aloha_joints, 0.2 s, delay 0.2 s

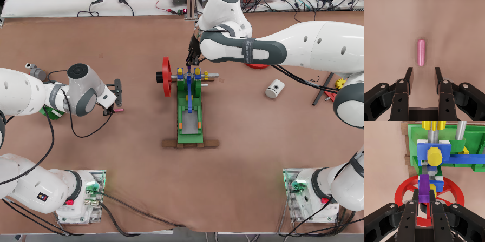R joints 29 29 18 -92 7 133 129, 508 17 230, 0 33 -94, -100 -2 -1, 16. L joints -27 1 8 -159 -1 161 63, 369 398 59, 2 1 -100, -99 -14 -2, 34. Camera -47 30 1042, 33 2 -94, -1 -100 -3
[-0.466, 0.015, 0.136, -2.780, -0.009, 2.814, 1.102, 0.39, 0.503, 0.499, 0.306, -1.604, 0.116, 2.318, 2.253, 0.19]

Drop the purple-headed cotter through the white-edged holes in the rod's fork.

[-0.462, 0.103, 0.122, -2.749, -0.094, 2.862, 1.170, 0.39, 0.504, 0.499, 0.305, -1.604, 0.116, 2.318, 2.253, 0.00]
